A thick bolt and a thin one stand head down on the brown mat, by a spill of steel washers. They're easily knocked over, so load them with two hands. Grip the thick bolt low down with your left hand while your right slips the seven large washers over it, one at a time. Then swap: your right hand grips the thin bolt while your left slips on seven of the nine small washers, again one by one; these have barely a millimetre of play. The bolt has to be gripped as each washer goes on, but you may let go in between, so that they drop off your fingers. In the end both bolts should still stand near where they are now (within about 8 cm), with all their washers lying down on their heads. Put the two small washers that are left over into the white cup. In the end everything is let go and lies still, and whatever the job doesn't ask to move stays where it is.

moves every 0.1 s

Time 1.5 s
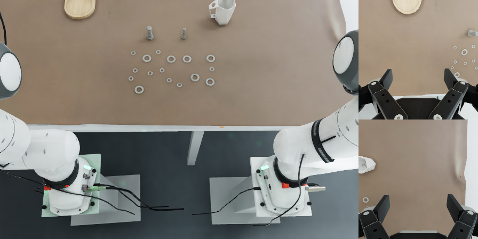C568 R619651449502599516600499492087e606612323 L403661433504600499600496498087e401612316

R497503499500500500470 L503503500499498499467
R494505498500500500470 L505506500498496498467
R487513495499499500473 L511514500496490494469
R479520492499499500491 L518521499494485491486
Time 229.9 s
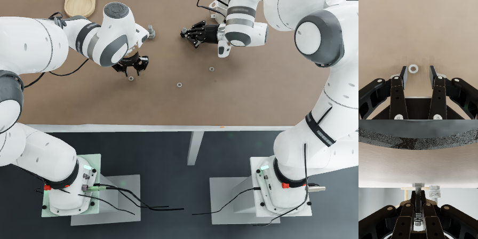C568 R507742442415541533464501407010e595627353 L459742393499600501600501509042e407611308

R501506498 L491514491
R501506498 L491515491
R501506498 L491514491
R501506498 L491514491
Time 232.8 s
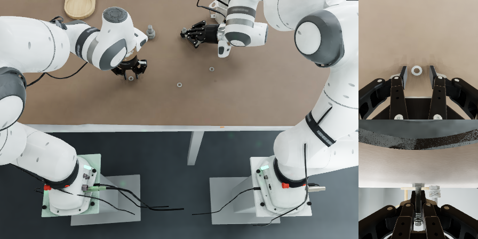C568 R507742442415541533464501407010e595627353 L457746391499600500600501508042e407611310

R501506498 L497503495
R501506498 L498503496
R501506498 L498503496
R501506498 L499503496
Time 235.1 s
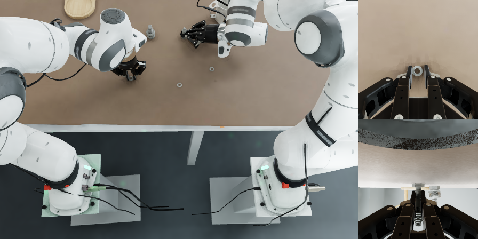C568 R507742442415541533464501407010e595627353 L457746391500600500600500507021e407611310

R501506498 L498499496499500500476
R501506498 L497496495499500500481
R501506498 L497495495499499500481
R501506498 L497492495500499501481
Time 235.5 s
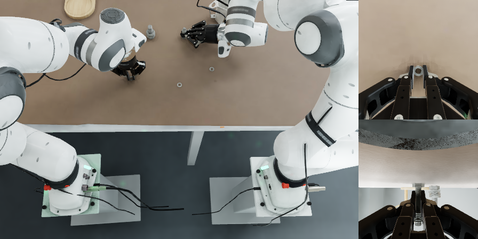C568 R507742442415541533464501407010e595627353 L457746391501600500600499507018e407611309

R501506498 L497488495
R501506498 L499478497
R501506498 L501467499
R501506498 L511462509501500500490
R501506498 L522460519502500498490
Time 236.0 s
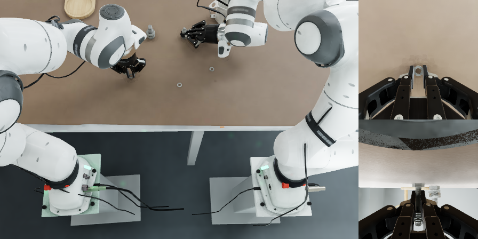C568 R507742442415541533464501407010e595627353 L458742393501600501600499508018e406611308

R501506498 L522468518
R501506498 L528475521501500498490
R501506498 L532481524500500498490
R501506498 L536485527500500498490
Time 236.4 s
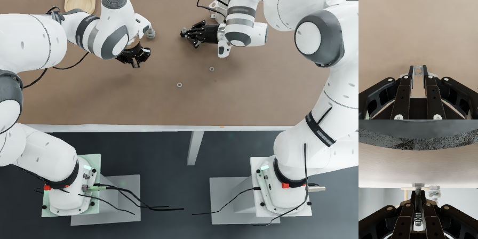C568 R507742442415541533464501407010e595627353 L464735400504600505600495507018e407611309

R501506498 L540488531500499498490
R501506498 L542490533500499498490
R501506498 L542490534500498498490
R501506498 L543489535500498498490
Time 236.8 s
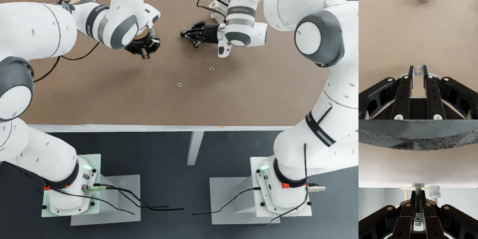C568 R507742442415541533464501407010e595627353 L474732409508599507599491505018e410613316

R501506498 L543489536501498498490
R501506498 L541488536501498498490
R501506498 L541488536502498498490
R501506498 L541487537502497499490
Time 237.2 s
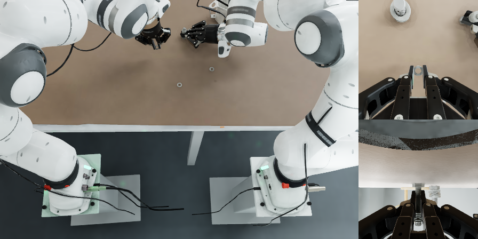C568 R507742442415541533464501407010e595627353 L484730418513599509599487505018e414615325

R501506498 L540487536502497499490
R501506498 L540487538503498499490
R501506498 L539488538503498500490
R501505498 L536488536503498500490
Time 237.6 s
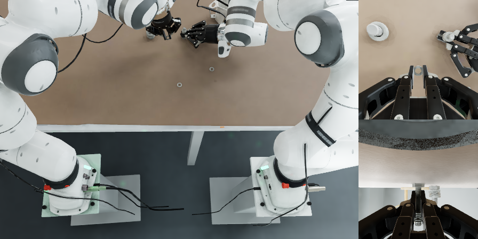C568 R507742442415541533464501407010e595627353 L495727428517598511598482505018e418618332

R501506498 L533489533502498501490
R501506498 L529490528502498501490
R501506498 L524491524502498502490
R501506498 L517492518501498502490
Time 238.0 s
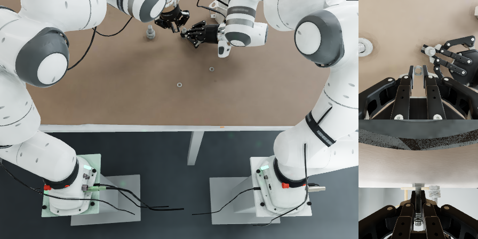C568 R507742442415541533464501407010e595627353 L503726435520597513598479505018e421622338

R501506498 L514493515501498503490
R501506498 L512494513500498503490
R501506498 L511494512500498504490
R501505498 L511494512500498504490
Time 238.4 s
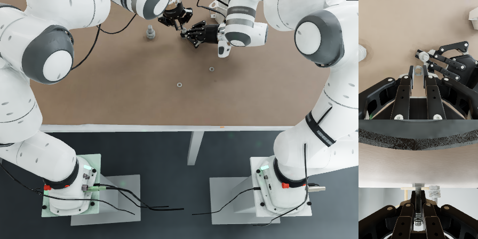C568 R507742442415541533464501407010e595627353 L505727438520597513598479504018e422624341

R501506498 L509494511501497504490
R501506498 L509495511501497504490
R501506498 L508496510501497504490
R501506498 L507495509500498504490
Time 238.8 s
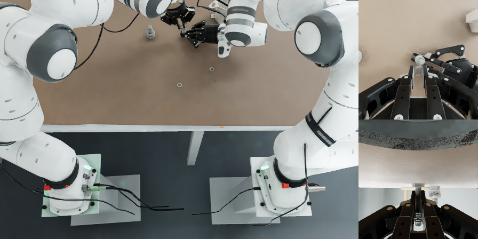C568 R507742442415541533464501407010e595627353 L508727439520597513598479505018e423625343

R501505498 L505494508500498504490
R501506498 L504494507501498504490
R501506498 L502493506501498504490
R501506498 L502493505501498504490
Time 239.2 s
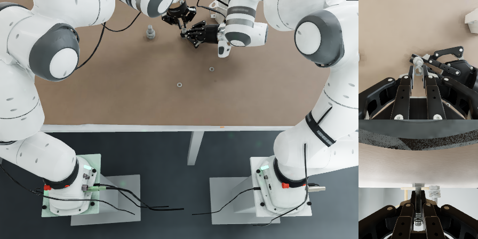C568 R507742442415541533464501407010e595627353 L508728440520597513598479504018e424626344

R501506498 L501492505501497503490
R501505498 L501492505501497503490
R501505498 L501494504501498503490
R501506498 L501496503
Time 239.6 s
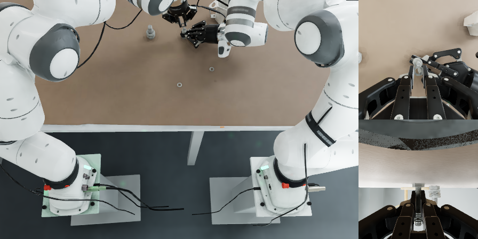C568 R507742442415541533464501407010e595627353 L509726441518597514598481506018e424626344

R501506498 L501499502
R501506498
R501505498 L499502501
R501505498 L498501501
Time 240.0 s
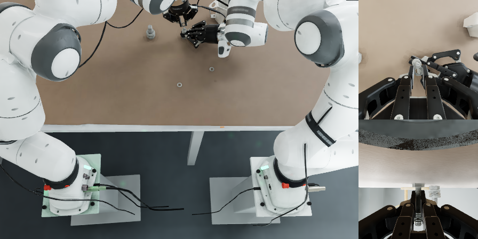C568 R507742442415541533464501407010e595627353 L509726441517598514598482506018e425627344

R501505498
R501505498
R501505498
R501505498
R501505498
R501505498
R501506498
R501505498 L500501499
R501505498 L501503499
R501505498 L501505500
R501505498 L501507500
R501505498 L501510500
R501505498 L501512501
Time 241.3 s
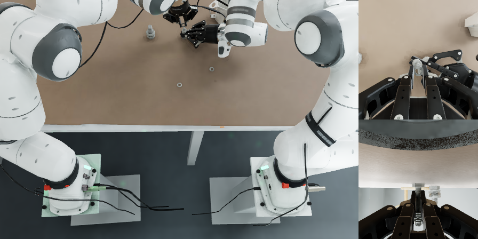C568 R507742442415541533464501407010e595627353 L509727441516598514598483506018e425627345

R501505498 L502513501
R501505498 L502512501
R501505498 L503511502
R501505498 L503509502
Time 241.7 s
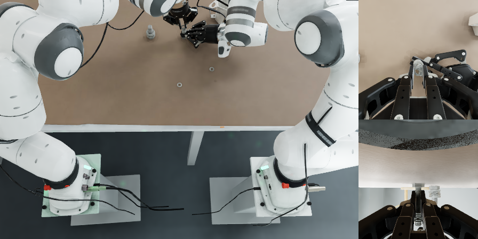C568 R507742442415541533464501407010e595627353 L509729441516598513598483506018e426628346

R501505498 L503508502
R501505498 L503508503
R501505498 L504507503
R501505498 L505507504
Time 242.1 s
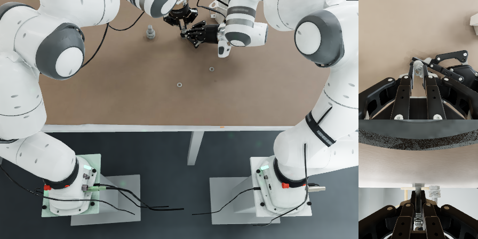C568 R507742442415541533464501407010e595627353 L509731441516598513598483506018e426628346

R501505498 L505507505
R501505498 L506507505
R501505498 L504507504
R501505498 L502508503
